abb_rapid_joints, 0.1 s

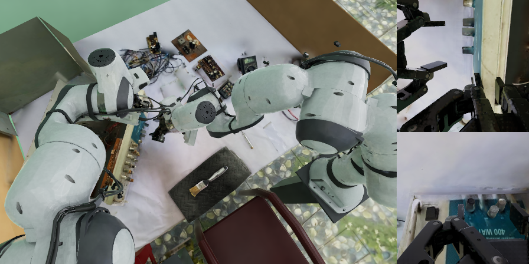R joints 42 40 -8 -108 -59 192 50, 531 123 74, 42 45 -79, -73 68 -1, 60. L joints -3 27 -20 -104 12 129 11, 601 148 140, 0 1 -100, 68 74 0, 18. Camera 177 127 972, 26 -16 -95, -53 -85 0
T_ROB_R: MoveAbsJ [42.0,40.0,-7.9,-108.5,-58.8,192.0,50.2], vmax, fine, tool0;
T_ROB_R: g_MoveTo 59.9;
T_ROB_L: MoveAbsJ [-3.5,27.3,-20.3,-104.0,11.7,129.2,11.5], vmax, fine, tool0;
T_ROB_L: g_MoveTo 18.5;

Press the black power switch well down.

T_ROB_R: MoveAbsJ [42.9,38.3,-9.3,-110.5,-59.2,192.7,50.7], vmax, fine, tool0;
T_ROB_R: g_MoveTo 59.8;
T_ROB_L: MoveAbsJ [-3.5,27.3,-20.5,-104.2,11.4,129.3,11.7], vmax, fine, tool0;
T_ROB_L: g_MoveTo 0.4;
